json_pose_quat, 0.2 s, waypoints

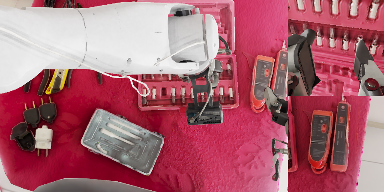R 450 -230 163, 80 15 -59, 18 -98 0, 121. L 447 -42 72, 5 -22 -97, -31 92 -23, 35. Camera 197 8 956, 19 6 -98, 29 -96 0
{"right": {"position": [0.450, -0.230, 0.163], "rotation": [0.041, -0.887, -0.080, -0.453], "gripper": 0.121}, "left": {"position": [0.447, -0.042, 0.072], "rotation": [0.008, -0.161, 0.980, -0.114], "gripper": 0.035}}

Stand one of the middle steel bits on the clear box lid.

{"left": {"position": [0.465, -0.051, 0.048], "rotation": [0.041, -0.159, 0.979, -0.118], "gripper": 0.011}}
